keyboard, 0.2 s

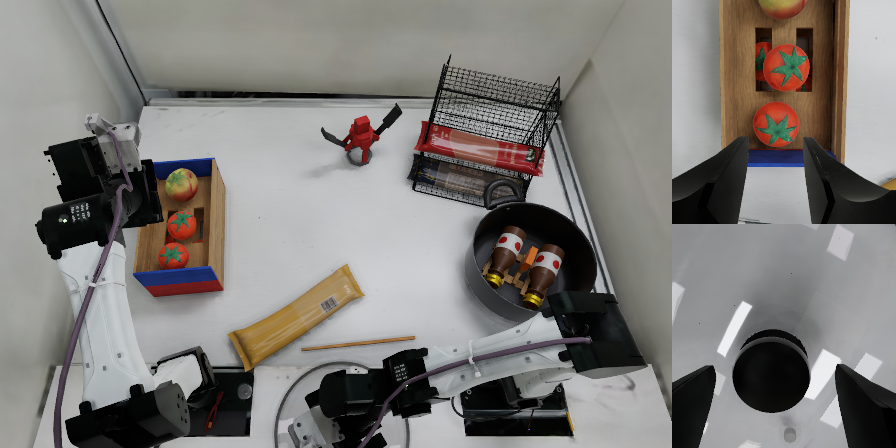R 18 897 86, -48 83 -28, -50 0 87, 77. L -326 677 414, -8 71 70, 99 0 11, 36. Camera 951, 1 87 49, 100 -1 0

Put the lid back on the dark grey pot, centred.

R> a1 r2 s3 L> x1
